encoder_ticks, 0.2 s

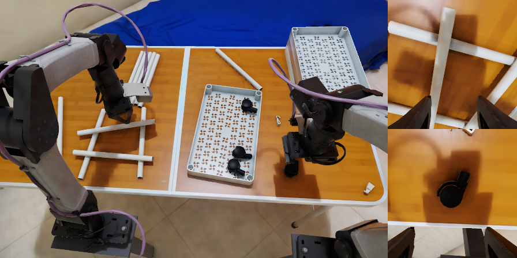R joints 25 83 54 -62 0 19, 209 -213 104, 0 0 -100, 10 -99 0, 62. L joints -3 104 76 -67 4 60, 306 282 101, -9 -7 -99, -89 -45 11, 41. Camera -78 0 731, 49 10 -87, 11 -99 -5
2329,2993,2668,1344,2048,2265,62,2011,3229,2913,1284,2095,2735,41

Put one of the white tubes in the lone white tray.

2329,2993,2668,1344,2048,2265,62,2052,3196,2885,1297,2062,2847,40
